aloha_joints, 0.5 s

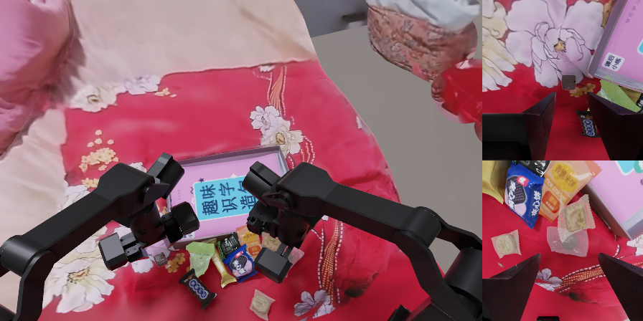R joints -10 94 65 -63 0 -11, 217 -145 70, -2 -2 -100, 75 -66 0, 74. L joints 19 103 76 -65 0 -55, 259 127 68, -3 2 -100, 35 -94 -3, 39. Camera -57 -3 803, 57 -9 -82, -15 -99 0
[0.335, 1.804, 1.332, -1.134, 0.002, -0.967, 0.46, -0.180, 1.634, 1.141, -1.107, 0.003, -0.193, 0.86]

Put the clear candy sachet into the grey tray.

[0.332, 1.863, 1.202, -0.944, 0.002, -0.953, 0.47, -0.187, 1.714, 1.018, -0.909, 0.005, -0.196, 0.87]
